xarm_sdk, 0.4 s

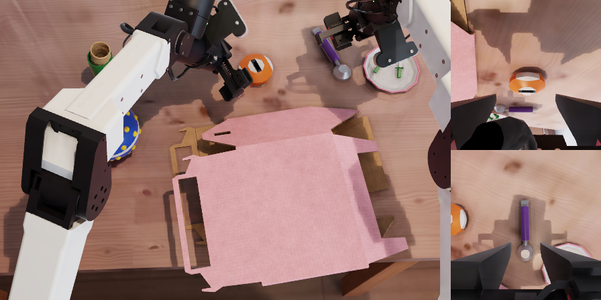R 544 -209 96, 32 12 -94, 37 -93 0, 39. L 506 -15 63, 25 -55 -80, 91 43 -1, 79. Camera -2 29 885, 39 -2 -92, -4 -100 0
right.set_servo_cartesian([544.3, -208.8, 95.8, 179.8, -19.9, 21.8])
right.set_gripper_position(374)
left.set_servo_cartesian([506.3, -15.0, 63.0, -179.3, 36.8, 115.6])
left.set_gripper_position(761)

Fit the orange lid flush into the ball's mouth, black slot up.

right.set_servo_cartesian([544.3, -208.8, 95.7, 179.8, -19.9, 21.8])
right.set_gripper_position(383)
left.set_servo_cartesian([513.5, -27.8, 52.5, -179.2, 39.2, 116.1])
left.set_gripper_position(770)
